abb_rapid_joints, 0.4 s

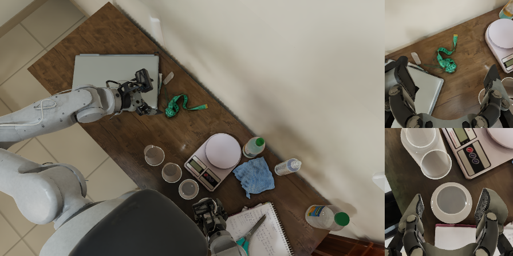R joints -101 -48 62 -130 -67 -21 46, 239 -51 89, 29 65 -70, 91 -41 0, 84. L joints 140 -26 -126 -127 27 -6 -22, 378 335 229, 74 -35 -57, -42 -91 0, 105. Camera 212 -5 1251, 17 17 -97, 70 -71 0
T_ROB_R: MoveAbsJ [-100.8,-48.0,61.9,-130.2,-66.7,-20.6,46.5], vmax, fine, tool0;
T_ROB_R: g_MoveTo 83.5;
T_ROB_L: MoveAbsJ [140.1,-26.4,-126.0,-127.3,26.9,-5.9,-22.3], vmax, fine, tool0;
T_ROB_L: g_MoveTo 105.3;

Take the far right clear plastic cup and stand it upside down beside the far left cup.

T_ROB_R: MoveAbsJ [-100.5,-47.6,62.6,-131.9,-65.1,-20.6,48.4], vmax, fine, tool0;
T_ROB_L: g_MoveTo 106.2;
